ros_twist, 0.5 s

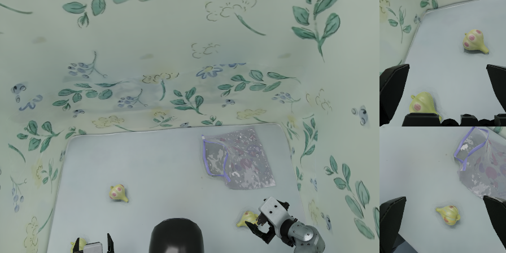R 161 -215 263, 53 47 -71, 66 -75 0, 82. L 120 287 169, 87 24 -42, 13 -95 -29, 82. Camera 17 -23 1070, 48 -1 -88, -4 -100 -2

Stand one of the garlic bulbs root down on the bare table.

right_twist: {linear: {x: 0.000, y: 0.000, z: 0.000}, angular: {x: 0.00, y: 0.00, z: 0.00}}
right_gripper: {position: 0.082}
left_twist: {linear: {x: -0.037, y: 0.027, z: -0.076}, angular: {x: -0.16, y: -0.23, z: 0.60}}
left_gripper: {position: 0.082}
